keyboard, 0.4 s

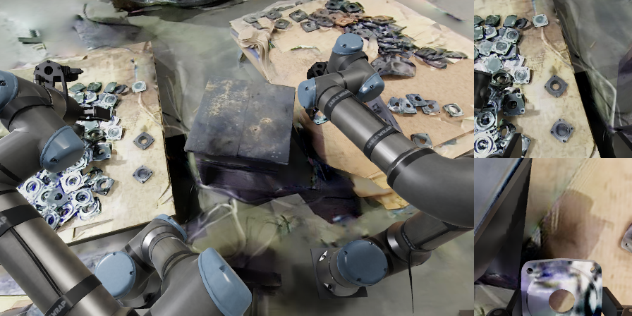R 311 813 645, 0 100 0, 90 0 43, 76. L -402 599 462, 0 87 48, 100 -1 2, 88. Camera 1011, 0 87 49, 100 0 0

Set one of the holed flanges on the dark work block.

R> a82 r70 s12 q7 x23
